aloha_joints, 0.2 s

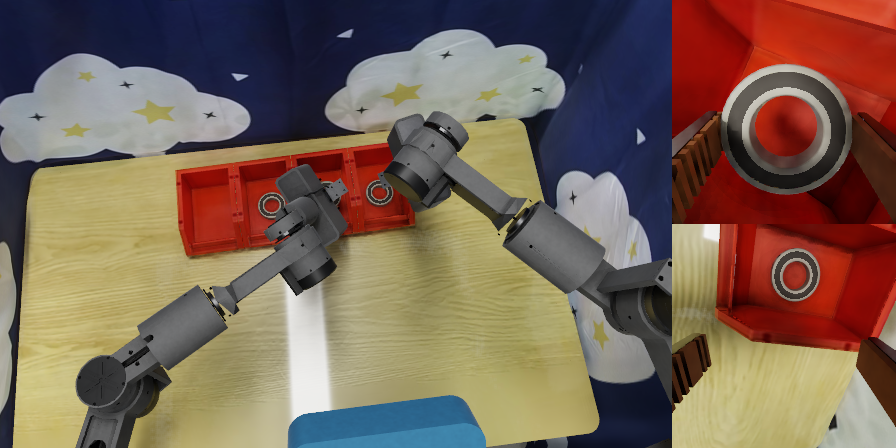R joints 32 103 -31 -92 -86 122, 534 -136 144, 22 2 -97, 95 21 22, 68. L joints -18 106 -44 -67 61 1, 551 4 65, 47 -24 -85, -83 -44 -34, 54. Camera 145 35 1051, 33 -4 -94, -12 -99 0
[-0.318, 1.844, -0.766, -1.165, 1.064, 0.023, 0.80, 0.552, 1.804, -0.546, -1.606, -1.501, 2.134, 1.00]

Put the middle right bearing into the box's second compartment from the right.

[-0.306, 1.876, -0.709, -1.169, 1.051, 0.051, 0.59, 0.552, 1.804, -0.546, -1.606, -1.501, 2.134, 1.00]
